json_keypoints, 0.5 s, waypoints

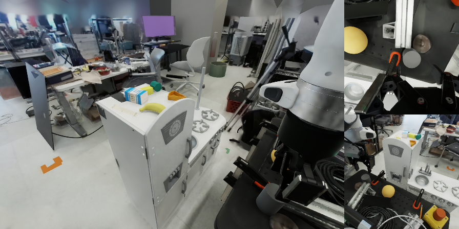R 267 192 93, -8 -2 -100, -34 94 1, 68. Camera 313 466 373, 58 -58 -57, -70 -71 1
{"arm": {"points": [276.1, 194.4, 212.1, 281.7, 150.6, 92.2, 251.6, 233.4, 92.8]}}

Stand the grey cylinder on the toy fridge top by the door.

{"arm": {"points": [267.8, 187.7, 159.8, 273.6, 143.6, 39.9, 243.4, 226.5, 40.5]}}
